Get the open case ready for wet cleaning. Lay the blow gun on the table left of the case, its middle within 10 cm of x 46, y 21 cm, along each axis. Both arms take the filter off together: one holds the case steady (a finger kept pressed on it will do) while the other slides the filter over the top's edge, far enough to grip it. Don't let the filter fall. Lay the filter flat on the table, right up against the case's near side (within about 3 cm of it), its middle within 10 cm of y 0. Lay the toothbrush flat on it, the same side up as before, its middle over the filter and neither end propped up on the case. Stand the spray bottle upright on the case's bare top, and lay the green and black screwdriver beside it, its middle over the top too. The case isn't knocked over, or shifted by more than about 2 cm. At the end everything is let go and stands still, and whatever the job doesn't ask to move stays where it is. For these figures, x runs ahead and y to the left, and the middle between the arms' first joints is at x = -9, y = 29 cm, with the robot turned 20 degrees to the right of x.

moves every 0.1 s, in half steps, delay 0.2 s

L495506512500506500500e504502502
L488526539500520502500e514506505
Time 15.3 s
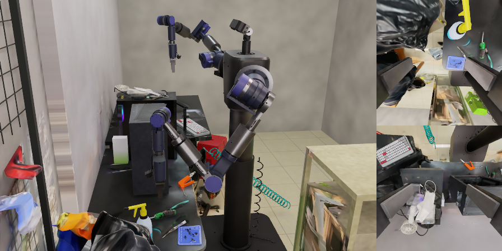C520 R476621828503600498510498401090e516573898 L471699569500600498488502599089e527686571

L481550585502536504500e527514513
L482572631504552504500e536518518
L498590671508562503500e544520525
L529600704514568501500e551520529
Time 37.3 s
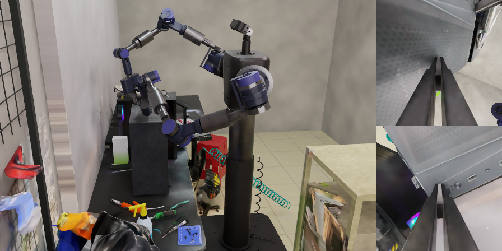C520 R420663776517598501460508409000e464547827 L446662735505571571506429570000e482643612

L500502500e493490491
L500504500e491488489
L500504500
hold
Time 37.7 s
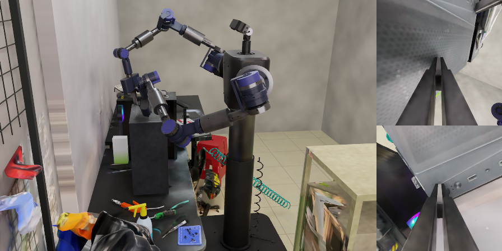C520 R420663776517598501460508409000e464547827 L446662735505570571506429570000e482643611

L500504500
L500506500
L500500500
L500500500
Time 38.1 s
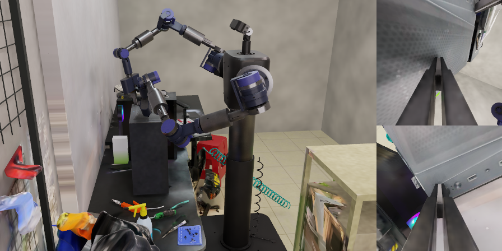C520 R420663776517598501460508409000e464547827 L446662736505570571506428570000e482642610

hold
hold
L500504500
L500504500
L500504500
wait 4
L500502496
L501502492
L504502482
L503502474
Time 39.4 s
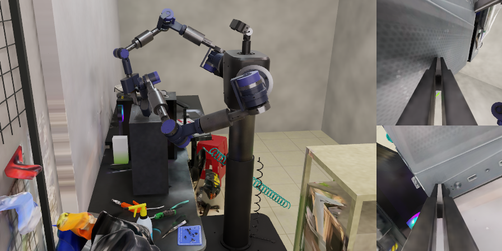C520 R420663776517598501460508409000e464547827 L446662735505569572506428569000e482643609

L503502472
L503502470
L501504470
L501502472
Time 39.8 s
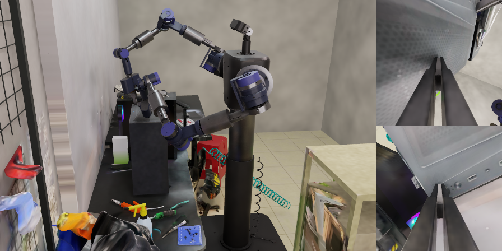C520 R420663776517598501460508409000e464547827 L447662730505570572506428569000e482645605

L503502472
L503502470
L503502470
L503504470
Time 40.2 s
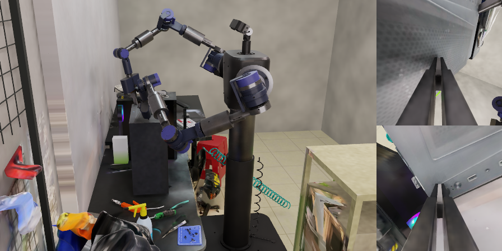C520 R420663776517599501460508409000e464547827 L448662724505570572506428569000e482647600

L503502472
L501502472
L503502470
L503502472
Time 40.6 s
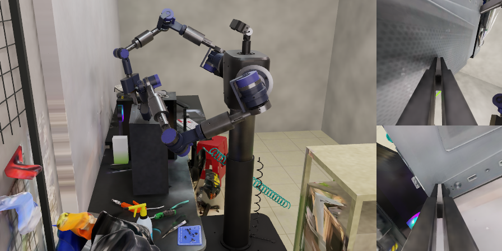C520 R420663776517599501460508409000e464547827 L448662718505570572506428569000e483648595

L502504484
L501504490
L501502490
L501488492
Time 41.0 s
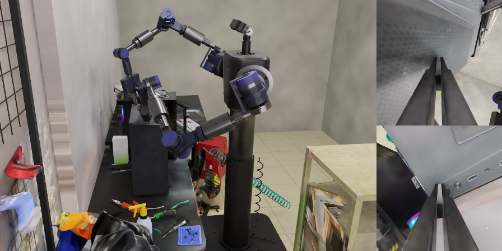C520 R420663776517599501460508409000e464547827 L449662714505569572506428569000e483649592

L500474496
L500452500
L498430502
L498456500
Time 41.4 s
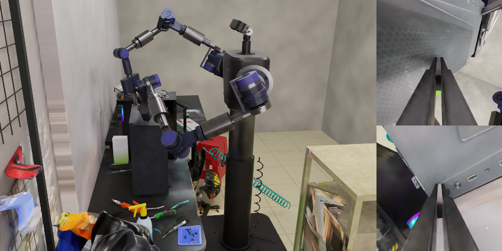C520 R420663776517599501460508409000e464547827 L448658712505571570505429571000e482647592

L500488500
hold
hold
L502500498504502498500e504510498
